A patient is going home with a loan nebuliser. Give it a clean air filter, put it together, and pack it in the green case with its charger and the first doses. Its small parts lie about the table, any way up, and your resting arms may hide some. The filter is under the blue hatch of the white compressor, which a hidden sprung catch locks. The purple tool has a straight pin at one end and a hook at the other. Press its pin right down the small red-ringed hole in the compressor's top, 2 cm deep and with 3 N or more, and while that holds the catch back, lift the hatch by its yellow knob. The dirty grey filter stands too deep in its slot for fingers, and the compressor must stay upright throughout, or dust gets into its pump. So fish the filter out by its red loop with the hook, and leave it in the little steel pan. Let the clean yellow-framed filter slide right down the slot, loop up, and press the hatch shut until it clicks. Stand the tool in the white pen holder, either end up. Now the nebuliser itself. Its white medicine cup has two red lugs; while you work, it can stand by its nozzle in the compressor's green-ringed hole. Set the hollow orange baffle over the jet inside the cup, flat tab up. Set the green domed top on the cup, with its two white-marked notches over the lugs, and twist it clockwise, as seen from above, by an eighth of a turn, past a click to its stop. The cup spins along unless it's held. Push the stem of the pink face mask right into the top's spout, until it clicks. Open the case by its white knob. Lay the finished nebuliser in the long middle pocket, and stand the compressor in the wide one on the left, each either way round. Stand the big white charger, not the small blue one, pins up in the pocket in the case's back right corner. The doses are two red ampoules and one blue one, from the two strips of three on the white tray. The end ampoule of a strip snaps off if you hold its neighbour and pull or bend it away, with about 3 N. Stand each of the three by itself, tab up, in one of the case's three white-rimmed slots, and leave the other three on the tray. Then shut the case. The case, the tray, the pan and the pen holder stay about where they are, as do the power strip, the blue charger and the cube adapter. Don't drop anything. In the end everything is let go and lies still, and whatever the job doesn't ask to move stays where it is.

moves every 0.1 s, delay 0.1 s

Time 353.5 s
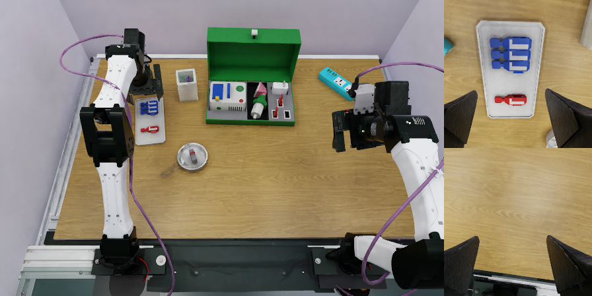C560 R589689365490582557598500518082 L440720424494594535598500518082

L498544516500504500500
L499539514500504500500
L500529510501503500500
L501520509502503500500
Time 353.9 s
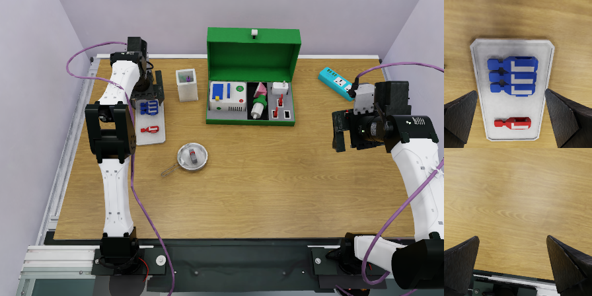C560 R589689365490582557598500518082 L439732427494594533599501517082

L502513507502503499500
L502511505
L502511502
L502510501
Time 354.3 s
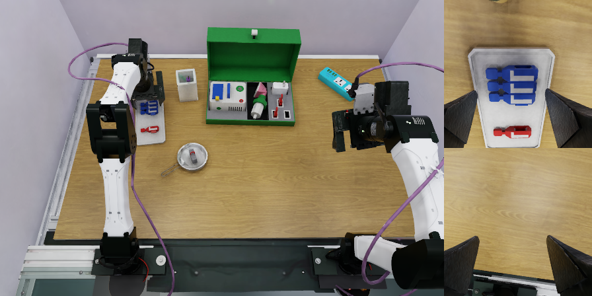C560 R589689365490582557598500518082 L439732428494593535599501516082

L502510501500502499488
L502510501500502499488
L502509500499502499491
L502506500
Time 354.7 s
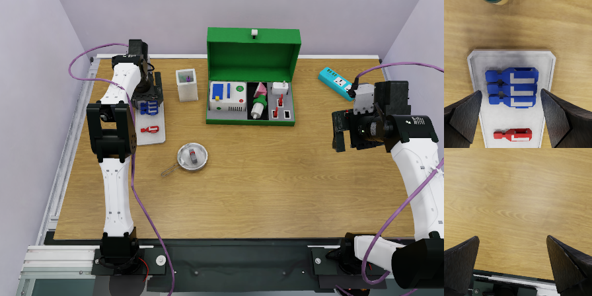C560 R589689365490582557598500518082 L439734428494593535599501515071

L501503500
hold
L501499501501500499460
L501498501501500500460
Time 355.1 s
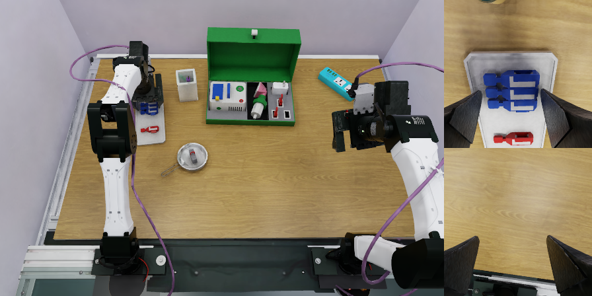C560 R589689365490582557598500518082 L439735428494594534599501514061

L501499500500500500460
L501498500500500500460
L501498500500500500460
hold
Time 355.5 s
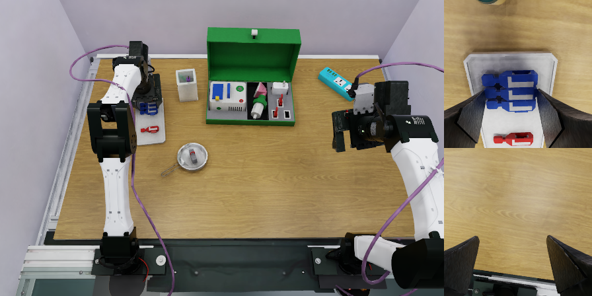C560 R589689365490582557598500518082 L439735429495594535599500514061

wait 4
R489499503501500506495 L500488499
R477498505503499512495 L500477499
R454497511503498525483 L508461495501506500490
R434497514503497536486 L516447493502512500490
R417494517501494546476 L526436484501521500490
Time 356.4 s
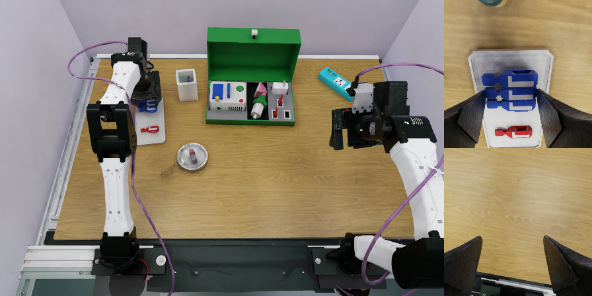C560 R580690368474577559597518518063 L440729428496594534599501510061

R408492519498493551485 L535421478502529500490
R405488521494490553486 L544415476505535500490
R403484520491487553500 L546416472506538499490
R412481518490486547500 L548428467506542500490
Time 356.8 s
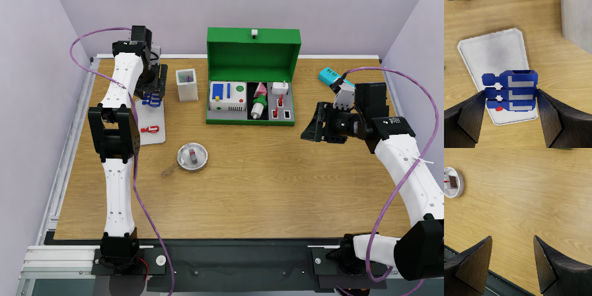C560 R558692374443563553581555521047 L449714425505593535599500485061

R421480514491485541500 L549440466507546500490
R437482510494488530500 L555455462508552500490
R448485507496490522500 L561465459510557499490
R460489505499493514500 L566475458512560499490
